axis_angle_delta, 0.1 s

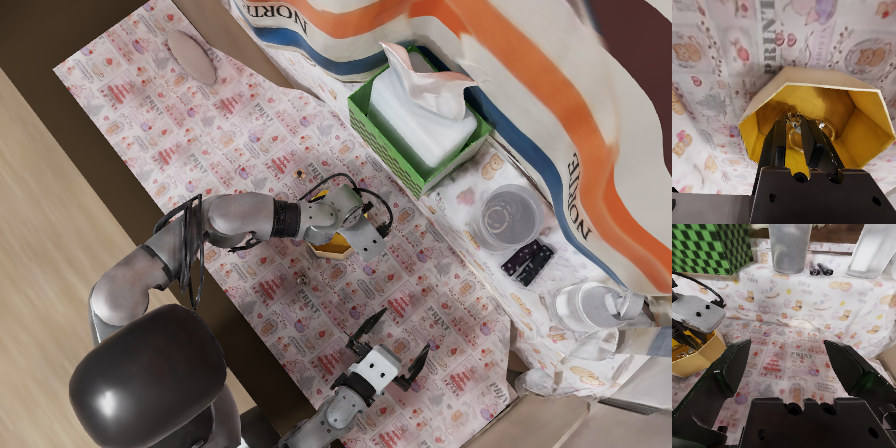R 304 -125 122, 94 21 -28, 21 -98 0, 82. L 343 90 19, 0 0 -100, -100 -7 0, 15. Camera 214 -62 1072, 11 15 -98, 80 -60 0

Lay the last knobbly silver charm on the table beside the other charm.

right position: 0.0 0.0 0.0
left position: 0.0 0.8 3.6; rotation: 0.49 0.04 -0.87 0.6; gripper: 1.1
